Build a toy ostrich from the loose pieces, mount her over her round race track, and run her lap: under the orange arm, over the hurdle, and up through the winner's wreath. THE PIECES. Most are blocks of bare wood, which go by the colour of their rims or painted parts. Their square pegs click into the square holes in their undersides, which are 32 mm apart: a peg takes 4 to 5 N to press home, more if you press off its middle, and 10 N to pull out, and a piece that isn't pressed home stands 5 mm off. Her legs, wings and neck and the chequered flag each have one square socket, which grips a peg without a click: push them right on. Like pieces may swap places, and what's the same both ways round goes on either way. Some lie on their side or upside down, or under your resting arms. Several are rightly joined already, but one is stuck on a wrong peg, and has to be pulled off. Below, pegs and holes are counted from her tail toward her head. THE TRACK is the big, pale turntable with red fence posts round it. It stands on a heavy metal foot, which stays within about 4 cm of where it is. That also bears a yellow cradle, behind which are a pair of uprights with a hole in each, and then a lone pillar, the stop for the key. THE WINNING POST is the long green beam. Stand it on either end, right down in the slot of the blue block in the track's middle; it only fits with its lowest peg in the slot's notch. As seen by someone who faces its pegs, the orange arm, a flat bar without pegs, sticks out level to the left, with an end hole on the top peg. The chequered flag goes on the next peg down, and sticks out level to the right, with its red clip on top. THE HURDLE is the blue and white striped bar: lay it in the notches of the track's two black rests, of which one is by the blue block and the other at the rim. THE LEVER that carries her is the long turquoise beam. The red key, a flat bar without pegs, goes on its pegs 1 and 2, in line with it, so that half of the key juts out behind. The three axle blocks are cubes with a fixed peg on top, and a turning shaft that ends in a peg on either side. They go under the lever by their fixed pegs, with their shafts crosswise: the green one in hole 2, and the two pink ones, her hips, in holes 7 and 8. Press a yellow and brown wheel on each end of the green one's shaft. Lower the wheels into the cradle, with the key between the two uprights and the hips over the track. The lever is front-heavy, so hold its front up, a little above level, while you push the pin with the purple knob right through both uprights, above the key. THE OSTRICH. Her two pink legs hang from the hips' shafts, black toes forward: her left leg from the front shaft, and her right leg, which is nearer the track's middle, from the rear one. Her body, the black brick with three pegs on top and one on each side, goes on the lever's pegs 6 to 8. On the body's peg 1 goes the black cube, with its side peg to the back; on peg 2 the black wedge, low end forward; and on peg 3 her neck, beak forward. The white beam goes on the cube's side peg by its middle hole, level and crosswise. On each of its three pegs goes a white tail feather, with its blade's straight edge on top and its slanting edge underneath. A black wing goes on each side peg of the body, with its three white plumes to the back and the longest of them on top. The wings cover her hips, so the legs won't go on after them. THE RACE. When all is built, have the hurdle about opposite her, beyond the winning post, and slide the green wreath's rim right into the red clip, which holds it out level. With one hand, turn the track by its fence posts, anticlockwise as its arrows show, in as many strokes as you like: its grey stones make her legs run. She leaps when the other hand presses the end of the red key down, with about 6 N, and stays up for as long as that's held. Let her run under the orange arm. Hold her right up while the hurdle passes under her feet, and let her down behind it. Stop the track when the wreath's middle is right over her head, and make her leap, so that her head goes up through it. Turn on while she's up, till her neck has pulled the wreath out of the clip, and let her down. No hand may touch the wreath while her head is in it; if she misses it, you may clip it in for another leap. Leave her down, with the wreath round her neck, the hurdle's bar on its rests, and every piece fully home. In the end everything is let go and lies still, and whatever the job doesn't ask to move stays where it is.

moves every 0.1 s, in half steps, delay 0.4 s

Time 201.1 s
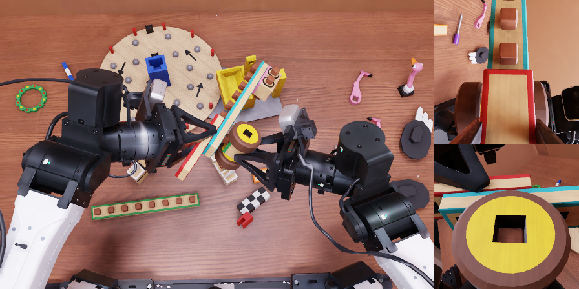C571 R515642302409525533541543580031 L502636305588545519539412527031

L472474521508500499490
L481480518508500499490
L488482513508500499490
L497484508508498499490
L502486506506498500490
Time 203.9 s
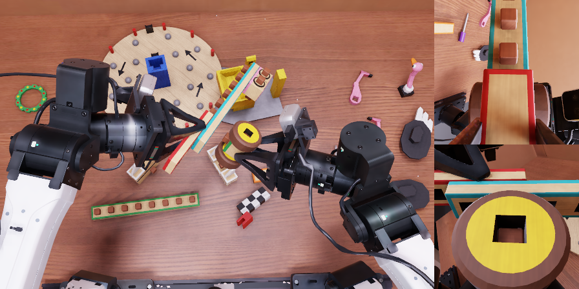C571 R515642302409526534542543580031 L499635308587545518540412527031

L516504496
L513502500
L507500502
L503500503
L503500503
L504500500
L504498500
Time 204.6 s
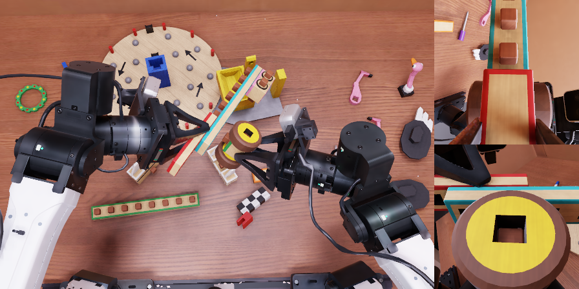C571 R515642302409526534542543580031 L500635307587545518540413528031

L504498500
L503498503
L503498503
L503498503
L503498503
L503498501
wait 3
L508500499
L513500495
L513502495
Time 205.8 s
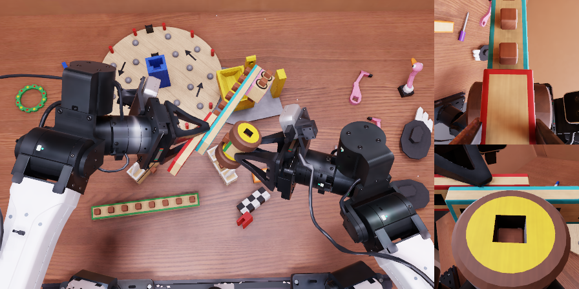C571 R515642302409526534542543580031 L500635307587545519539413528031

L507502495
hold
hold
hold
hold
hold
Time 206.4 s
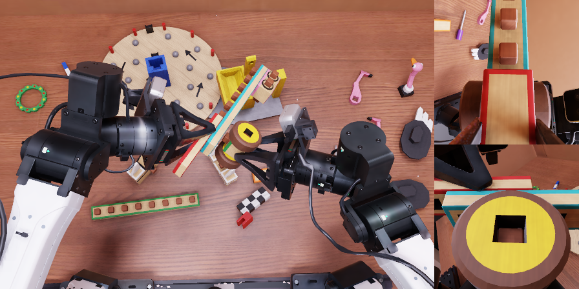C571 R515642302409526534542543580031 L502635306587545518540412527031

hold
hold
L503502497499502498490
L508500493501504497490
L509500490
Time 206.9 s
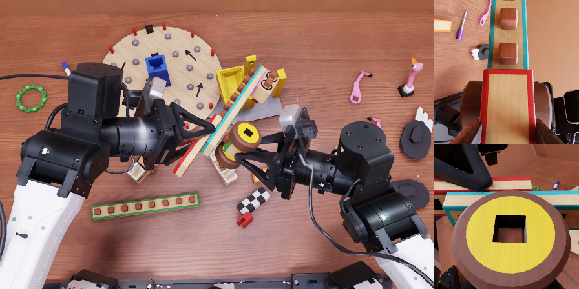C571 R515642302409526534542543580031 L502635306587545518540413528031

L509498490500506500490
L509498490
L509498490499506498490
L513496482497510497490
L516496475493512494490
L521496464488518492490
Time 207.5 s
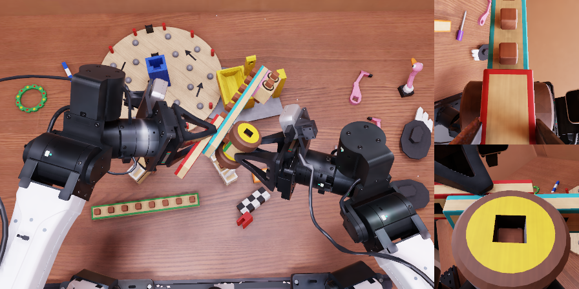C571 R515642302409526534542543580031 L503636306587545519540412527031

L525496454486522490490
L525494454486522490490
R500496504 L523492466490518491490
R500496506 L520490473495516491490
R500496506 L518490478495514493490
R500496506 L515492484498512494490
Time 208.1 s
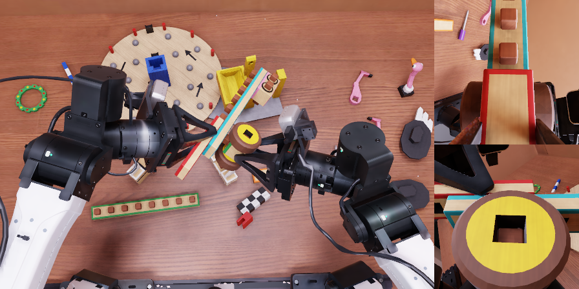C571 R515642301409526533541544580031 L503636306587546518541413528031

R500496506 L513492489500510496490
R500496506 L511492494500508496490
R500496504 L509492495501506497490
R500496504 L511492494501506497490
R500498504 L510492492500508496490
R501498504 L510492492500508496490
L510492492500508496490
L509492490500508496490
L509492490500508496490
